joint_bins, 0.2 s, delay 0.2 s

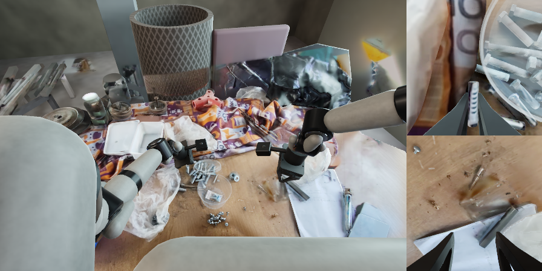R joints -77 34 -108 -81 53 32 -22, 437 -201 132, 2 5 -100, 94 -35 0, 43. L joints -17 17 -26 -69 -32 13 -51, 575 112 16, 24 -39 -89, -96 -21 -17, 10. Torso joints 707. Base. Camera 65 60 691, 70 0 -71, 0 -100 0

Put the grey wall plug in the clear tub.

128 128 128 128 128 128 128 122 128 137 126 112 134 135 124 14 128 128 128 128
